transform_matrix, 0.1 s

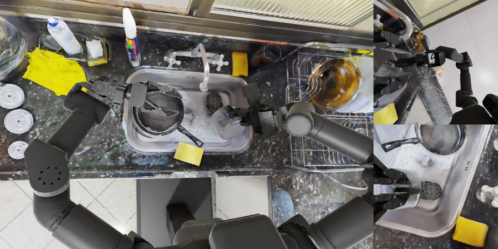R 450 -160 59, 26 10 -96, 35 -94 0, 17. L 441 110 230, -22 -97 0, -90 21 -37, 48. Camera 305 210 906, 10 -18 -98, 0 -98 19
right matrix: 0.900 0.349 0.260 0.450 0.334 -0.937 0.102 -0.160 0.279 -0.005 -0.960 0.059; gripper: 0.017
left matrix: -0.364 -0.904 -0.223 0.441 0.086 0.206 -0.975 0.110 0.928 -0.374 0.003 0.230; gripper: 0.048

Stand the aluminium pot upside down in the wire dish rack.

right matrix: 0.905 0.373 0.205 0.454 0.364 -0.928 0.080 -0.159 0.220 0.002 -0.975 0.057; gripper: 0.000
left matrix: -0.366 -0.904 -0.221 0.442 0.089 0.202 -0.975 0.114 0.926 -0.377 0.006 0.231
